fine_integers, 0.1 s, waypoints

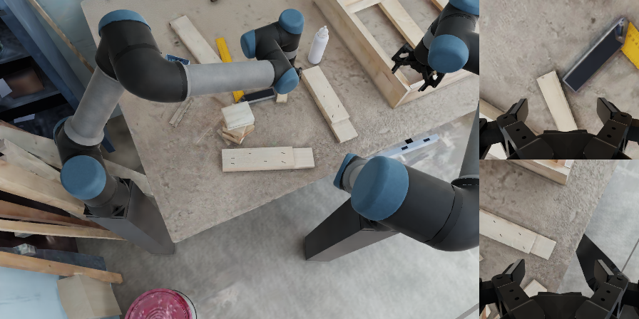R 325 -472 318, 0 1 -100, -66 -75 0, 85. L 459 -113 110, 1 0 -100, 46 89 0, 85. Camera -309 20 1135, 39 0 -92, 5 -100 2
32481,-47152,31790,-29385,10995,70,8491,45927,-11295,11030,7425,30463,-53,8451

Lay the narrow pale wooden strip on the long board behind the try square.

32478,-47149,31783,-29384,10995,72,8493,53221,-14455,5736,2917,31247,-3,8500
